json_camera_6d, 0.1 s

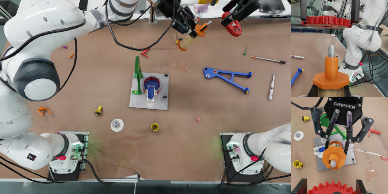R 267 -271 484, -45 29 84, 30 -84 45, 71. L 193 -254 564, 76 61 23, -43 74 -52, 36. Camera 930, -3 -33 -94
{"right": {"position": [0.267, -0.271, 0.484], "rotation": [-0.840, -0.452, -0.298, 0.296, -0.845, 0.446], "gripper": 0.071}, "left": {"position": [0.193, -0.254, 0.564], "rotation": [0.485, -0.294, -0.823, -0.430, 0.740, -0.518], "gripper": 0.036}}

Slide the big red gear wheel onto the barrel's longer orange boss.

{"right": {"position": [0.255, -0.277, 0.481], "rotation": [-0.836, -0.434, -0.336, 0.264, -0.855, 0.446], "gripper": 0.031}, "left": {"position": [0.193, -0.254, 0.564], "rotation": [0.486, -0.293, -0.823, -0.431, 0.739, -0.518], "gripper": 0.000}}
